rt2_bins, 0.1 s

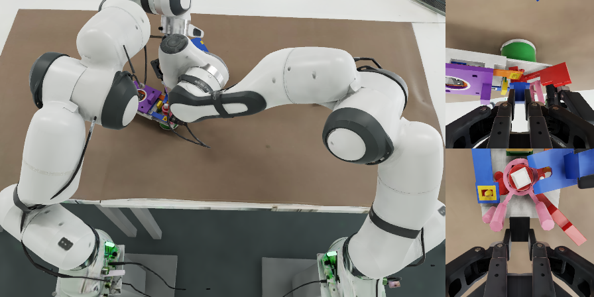R 397 126 65, -1 -1 -100, 90 -43 -1, 24. L 475 182 117, -69 11 -72, -18 -98 2, 16. Camera -181 9 1031, 44 0 -90, 3 -100 2

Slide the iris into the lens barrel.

0 128 128 128 128 128 128 254 127 128 127 129 129 127 253
